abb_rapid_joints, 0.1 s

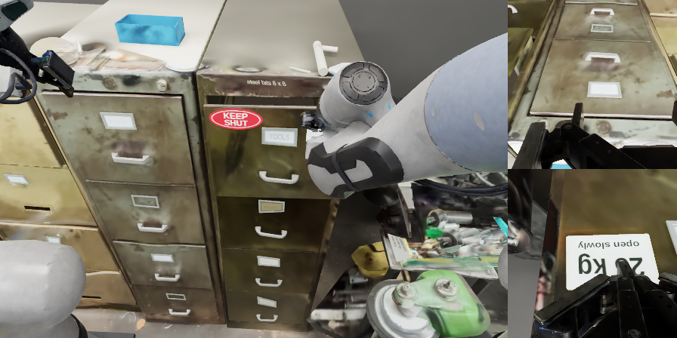R joints -44 -33 82 -149 13 177 36, 497 -109 1350, 69 -1 -72, 2 100 1, 0. L joints 5 -63 6 -158 1 125 7, 350 448 1511, 49 -1 -87, -3 100 -3, 88. Camera -192 37 1828, 74 3 -67, 4 -100 0
T_ROB_R: MoveAbsJ [-43.7,-32.8,82.2,-148.7,13.0,177.1,35.8], vmax, fine, tool0;
T_ROB_R: g_MoveTo 0.0;
T_ROB_L: MoveAbsJ [4.9,-62.6,6.4,-158.1,0.6,125.1,7.0], vmax, fine, tool0;
T_ROB_L: g_MoveTo 88.0;

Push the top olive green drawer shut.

T_ROB_R: MoveAbsJ [-51.0,-31.3,86.1,-145.0,11.0,178.1,34.6], vmax, fine, tool0;
